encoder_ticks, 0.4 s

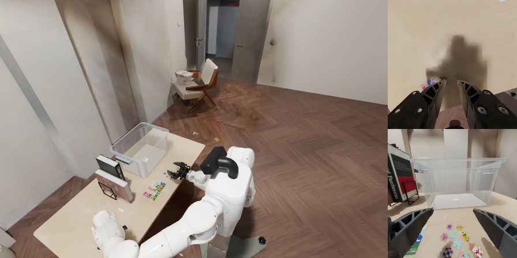R joints -108 -90 87 -102 1 -2 -1, 482 -174 100, 100 3 -9, 3 -100 -4, 86. L joints 5 -27 22 -79 -99 59 4, 423 380 40, 4 -3 -100, -23 -97 2, 22. Camera -158 501 1169, 43 -67 -61, -84 -54 0
815,1023,3042,888,2063,2021,2034,86,2101,1738,2303,1144,927,2722,2099,22

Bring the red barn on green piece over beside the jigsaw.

815,1023,3042,888,2063,2021,2034,86,2043,1711,2408,1187,1026,2697,1957,22
